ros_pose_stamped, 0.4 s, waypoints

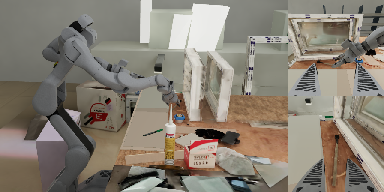R 556 268 35, 21 71 -67, 97 -25 4, 68. L 340 257 207, 94 0 -35, 0 -100 -1, 119. Camera 544 -1768 840, -9 93 -34, 100 10 0
right_pose: {position: {x: 0.5558, y: 0.2684, z: 0.0352}, orientation: {x: -0.717, y: -0.567, z: -0.330, w: 0.235}}
right_gripper: {position: 0.0683}
left_pose: {position: {x: 0.3397, y: 0.2565, z: 0.2073}, orientation: {x: -0.821, y: 0.002, z: -0.570, w: 0.002}}
left_gripper: {position: 0.1192}

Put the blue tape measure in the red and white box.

right_pose: {position: {x: 0.5626, y: 0.2279, z: 0.0585}, orientation: {x: -0.611, y: -0.716, z: -0.315, w: 0.117}}
right_gripper: {position: 0.0821}
